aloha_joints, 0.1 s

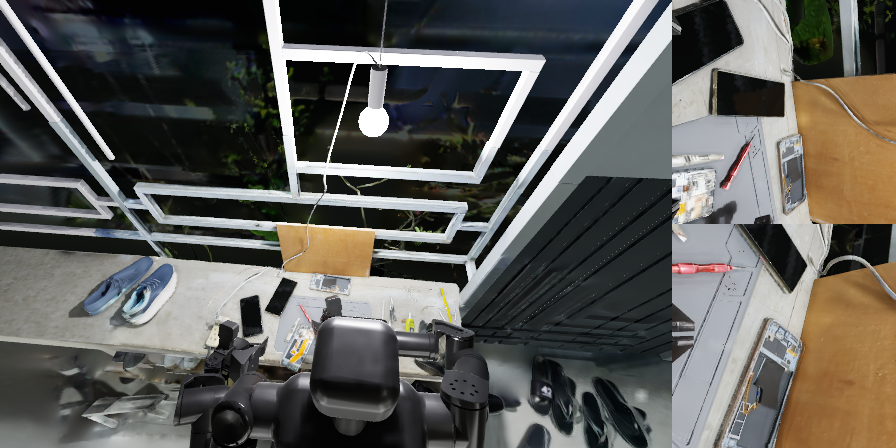R joints -41 -26 90 -112 -79 9 -65, 376 90 69, 69 34 -63, 39 -92 -8, 2. L joints 57 8 42 -160 21 52 -35, 255 322 164, 78 -24 -58, -28 -96 3, 105. Camera -73 19 1199, 62 4 -79, 6 -100 0
[0.990, 0.133, 0.741, -2.794, 0.364, 0.908, -0.609, 1.00, -0.722, -0.451, 1.578, -1.951, -1.387, 0.158, -1.131, 0.02]

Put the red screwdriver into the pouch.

[0.990, 0.133, 0.741, -2.794, 0.364, 0.908, -0.609, 1.00, -0.781, -0.348, 1.584, -1.864, -1.447, 0.262, -1.085, 0.23]
